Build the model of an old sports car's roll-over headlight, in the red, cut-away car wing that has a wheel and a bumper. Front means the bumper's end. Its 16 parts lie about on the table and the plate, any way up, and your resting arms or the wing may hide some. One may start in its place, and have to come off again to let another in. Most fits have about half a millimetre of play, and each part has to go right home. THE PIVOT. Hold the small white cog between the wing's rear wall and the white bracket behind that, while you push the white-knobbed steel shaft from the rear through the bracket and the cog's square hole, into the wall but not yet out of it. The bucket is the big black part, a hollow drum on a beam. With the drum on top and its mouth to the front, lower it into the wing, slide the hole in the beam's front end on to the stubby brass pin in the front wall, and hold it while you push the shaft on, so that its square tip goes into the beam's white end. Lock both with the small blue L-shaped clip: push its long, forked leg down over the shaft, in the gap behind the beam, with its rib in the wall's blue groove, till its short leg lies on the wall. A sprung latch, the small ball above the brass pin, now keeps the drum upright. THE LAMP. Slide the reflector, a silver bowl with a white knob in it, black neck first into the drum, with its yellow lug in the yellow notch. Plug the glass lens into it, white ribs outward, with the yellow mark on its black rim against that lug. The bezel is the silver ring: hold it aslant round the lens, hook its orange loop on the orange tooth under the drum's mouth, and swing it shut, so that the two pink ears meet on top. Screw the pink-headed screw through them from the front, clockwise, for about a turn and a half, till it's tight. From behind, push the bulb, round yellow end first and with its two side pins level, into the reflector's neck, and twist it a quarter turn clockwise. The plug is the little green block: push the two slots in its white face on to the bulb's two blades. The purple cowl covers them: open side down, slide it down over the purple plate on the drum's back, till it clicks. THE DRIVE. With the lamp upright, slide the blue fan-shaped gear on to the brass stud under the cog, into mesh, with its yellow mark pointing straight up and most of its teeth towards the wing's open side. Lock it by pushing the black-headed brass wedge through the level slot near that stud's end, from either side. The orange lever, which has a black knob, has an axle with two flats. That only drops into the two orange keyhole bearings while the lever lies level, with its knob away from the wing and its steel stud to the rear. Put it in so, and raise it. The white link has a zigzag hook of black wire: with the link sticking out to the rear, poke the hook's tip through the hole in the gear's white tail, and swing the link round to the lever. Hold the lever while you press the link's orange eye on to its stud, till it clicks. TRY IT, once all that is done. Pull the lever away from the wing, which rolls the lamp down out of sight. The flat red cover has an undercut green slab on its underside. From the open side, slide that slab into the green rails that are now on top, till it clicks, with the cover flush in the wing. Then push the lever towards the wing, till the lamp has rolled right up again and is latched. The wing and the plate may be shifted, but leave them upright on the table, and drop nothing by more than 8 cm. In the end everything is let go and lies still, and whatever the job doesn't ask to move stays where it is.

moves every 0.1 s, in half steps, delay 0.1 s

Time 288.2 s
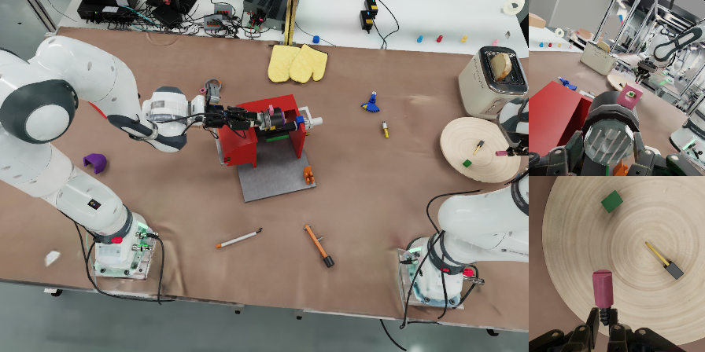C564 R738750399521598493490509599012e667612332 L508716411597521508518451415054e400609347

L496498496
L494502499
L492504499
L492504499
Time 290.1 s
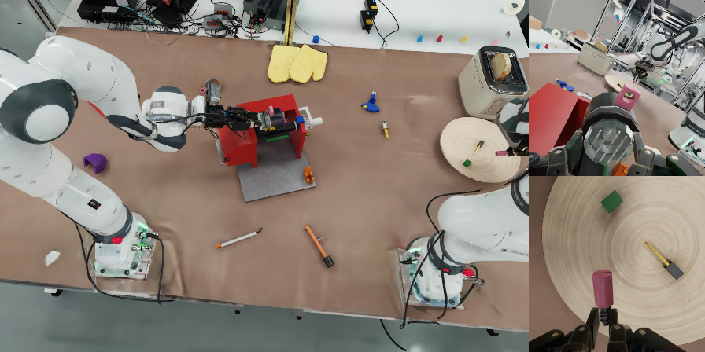C564 R738750399521598493490509599012e667612332 L508715410598521507516453413054e400609347

L512508503494496501490
L516508504494496501490
L518506504502496502490
L523506506508496503490
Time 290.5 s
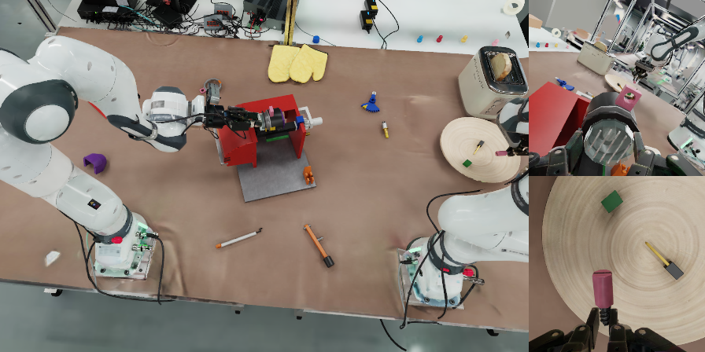C564 R738750399521598493490509599012e667612332 L508715410598521507516451414054e400609347

L523504506506496503490
L525504506504496502490
L523504506
L523504506
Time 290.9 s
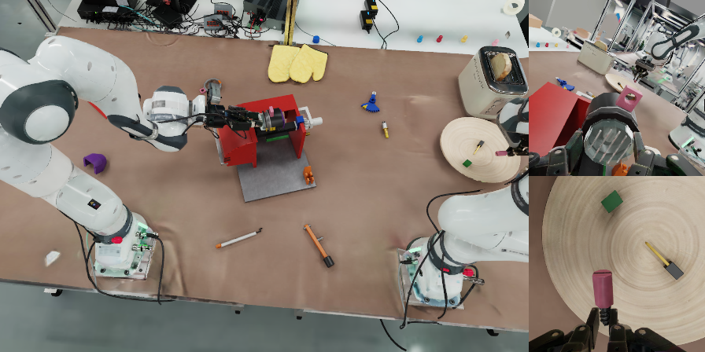C564 R738750399521598493490509599012e667612332 L508715411597522507516452414054e400609347

L523504506
L523504506
L523504506
L523504506
L520504504
L516504504
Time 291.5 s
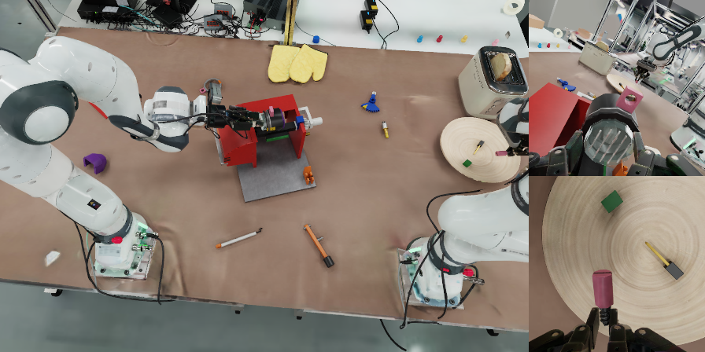C564 R738750399521598493490509599012e667612332 L510715411597522508518453414054e400609347

L510504503
L508504503
L506504503
L506504503
L506504503
L504504502
L504504502
L504504502
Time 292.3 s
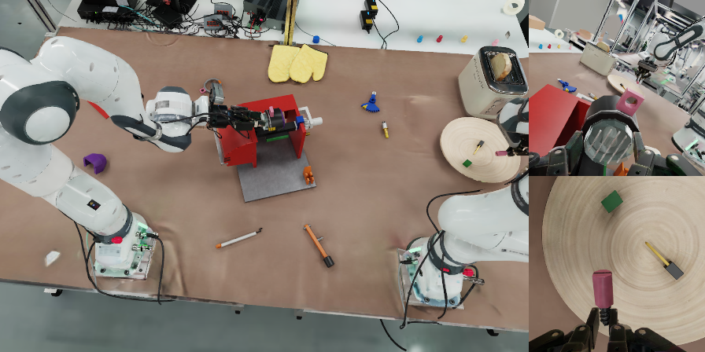C564 R738750399521598493490509599012e667612332 L511715411597522509518453414054e401609347

L504504502
L502504502
L502504502
L502504502
L502504502
L502504502
L502504502
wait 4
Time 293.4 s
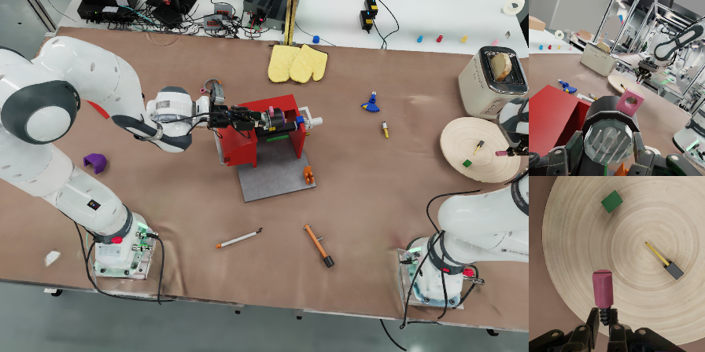C564 R738750399521598493490509599012e667612332 L511715411597522509518453413054e401609347

hold
L504498504496502498490
L507496505494500497490
L511494505494502497490
L513492507494502497490
L513492507494502497490
L513492507494502497490
L509494505494502497490
L504496504494500499490
L502498502
L498500502
L498500502494500501518
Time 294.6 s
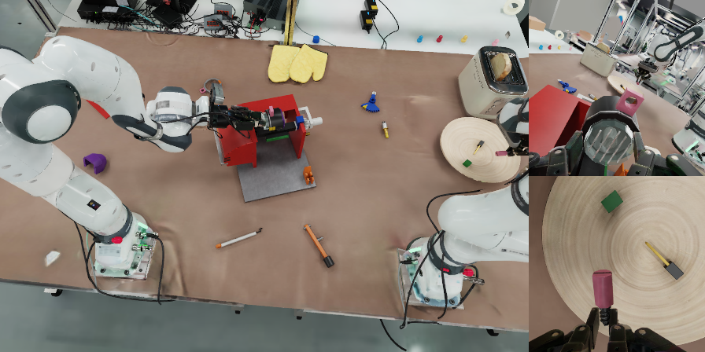C564 R738750399521598493490509599012e667612332 L511715411597521509518453414054e401609348

L498500502494500501518
L498500502494500501518
L498502500494500501512
L494506499494500501500
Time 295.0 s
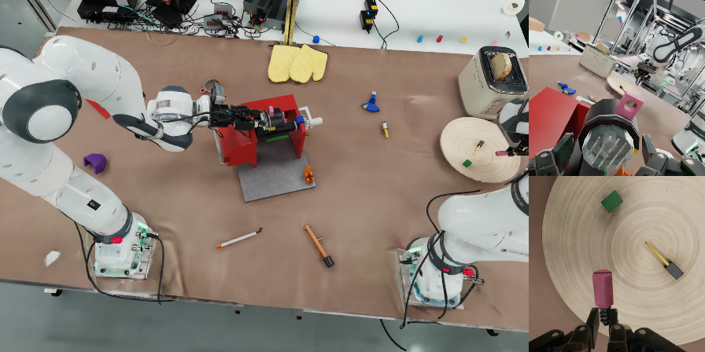C564 R738750399521598493490509599012e667612332 L512715412597521509518453414072e401609348

L490506497
L490504497
L490504497
L490502497
